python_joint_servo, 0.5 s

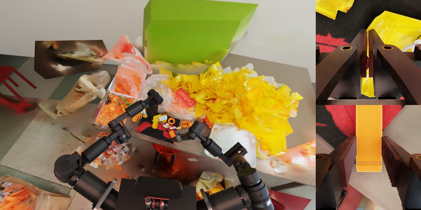R joints -59 78 69 -115 28 105 33, 421 -101 35, 32 18 -93, 47 -88 -1, 31. L joints 5 100 -61 -21 -41 92 -69, 580 102 27, 0 0 -100, 40 -92 0, 2. Camera -108 8 1295, 55 4 -84, 10 -99 2
right.servo_j([-1.028, 1.363, 1.206, -2.010, 0.481, 1.826, 0.575])
right.gripper.move(0.031)
left.servo_j([0.094, 1.752, -1.065, -0.365, -0.709, 1.601, -1.205])
left.gripper.move(0.002)

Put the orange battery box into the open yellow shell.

right.servo_j([-0.787, 1.565, 1.195, -1.730, 0.322, 1.871, 0.791])
right.gripper.move(0.024)
left.servo_j([0.095, 1.754, -1.064, -0.358, -0.708, 1.598, -1.205])
left.gripper.move(0.000)
